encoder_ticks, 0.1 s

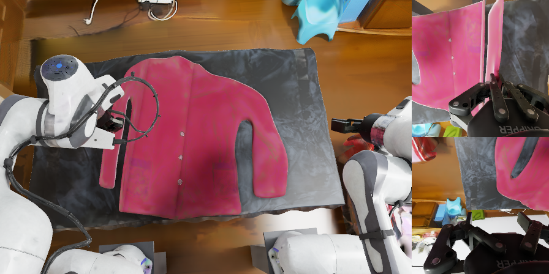R joints -5 -61 -17 -158 -5 127 -14, 352 -414 408, 50 4 -86, 1 100 5, 88. L joints -16 -29 9 -136 6 105 -1, 392 276 363, -3 2 -100, 17 98 2, 9. Camera 69 12 1223, 31 -2 -95, -8 -100 0
1995,1355,1859,248,1992,3495,1887,88,1868,1720,2152,506,2114,3244,2040,9

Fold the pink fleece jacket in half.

1983,1417,1788,301,1960,3503,1817,88,1827,1706,2068,596,2064,3159,1936,0
